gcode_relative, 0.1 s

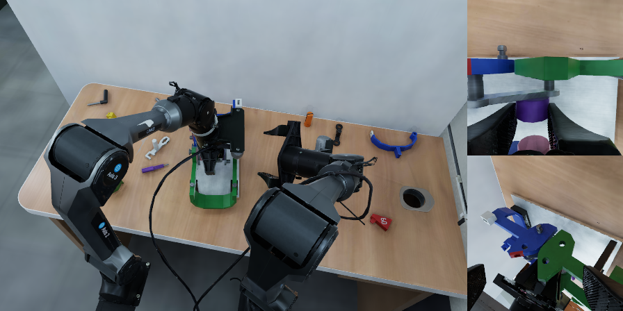R 297 -107 140, 47 66 -59, -78 0 -63, 90. L 319 18 77, 21 -13 -97, -96 -19 -18, 29. Camera -178 -117 807, 56 11 -82, 20 -98 1

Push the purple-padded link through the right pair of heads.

T1 G91 G1 X0.0 Y0.0 Z0.0 A0.0 B0.0 C0.0 S90.7
T2 G91 G1 X0.7 Y-2.9 Z0.5 A0.0 B0.0 C0.0 S0.0
